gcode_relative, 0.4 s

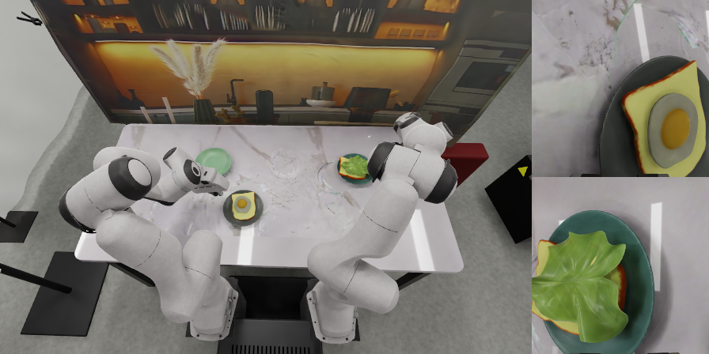R 550 -501 103, 3 54 -84, -1 -84 -54, 22. L 399 240 88, -13 -51 -85, -21 -82 53, 17. Camera -199 -8 1183, 53 3 -85, 2 -100 -2

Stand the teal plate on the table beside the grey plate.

T1 G91 G1 X0.1 Y-0.5 Z0.6 A-0.1 B0.1 C0.4 S22.2
T2 G91 G1 X0.8 Y0.1 Z1.0 A0.0 B0.0 C0.0 S18.0
